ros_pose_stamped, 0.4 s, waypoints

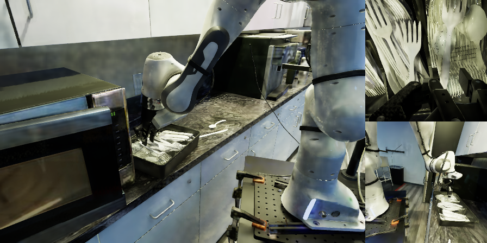R 566 -61 94, 24 -12 -96, 43 90 -1, 32. Camera 224 615 513, 26 -87 -41, -96 -28 -1
pose: {position: {x: 0.5657, y: -0.0609, z: 0.0940}, orientation: {x: 0.218, y: 0.966, z: -0.034, w: 0.131}}
gripper: {position: 0.0322}

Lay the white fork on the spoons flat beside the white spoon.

pose: {position: {x: 0.5827, y: -0.0688, z: 0.0726}, orientation: {x: 0.223, y: 0.965, z: -0.035, w: 0.132}}
gripper: {position: 0.0319}
